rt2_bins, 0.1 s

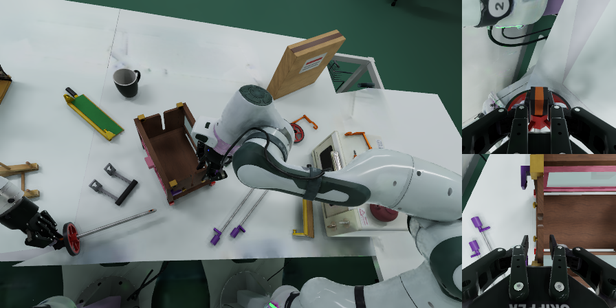R 416 -39 176, -14 24 -96, 88 47 -1, 36. L 223 364 59, -46 -53 -71, 67 32 -67, 23. Camera 150 11 868, 43 -18 -89, -2 -98 19

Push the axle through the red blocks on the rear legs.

0 128 128 128 128 128 128 149 128 128 128 128 128 128 254
